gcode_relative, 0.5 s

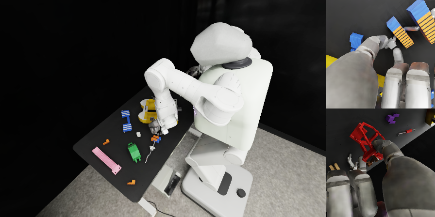R 401 -456 83, 26 46 -85, -66 72 19, 30, tips -46 -77 197, -45 -117 199, -24 -79 96, -4 -83 91, 16 -88 80. L 317 188 33, -17 19 -97, 97 23 -12, 20, tips -42 80 195, -42 108 195, -25 76 100, -5 79 94, 14 83 85. Camera -22 656 935, 36 -57 -74, -84 -54 0

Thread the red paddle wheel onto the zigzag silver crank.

T1 G91 G1 X0.0 Y0.0 Z0.0 A0.0 B0.0 C0.0 S14.4
T2 G91 G1 X-1.3 Y2.1 Z-7.0 A0.0 B0.0 C0.0 S19.1
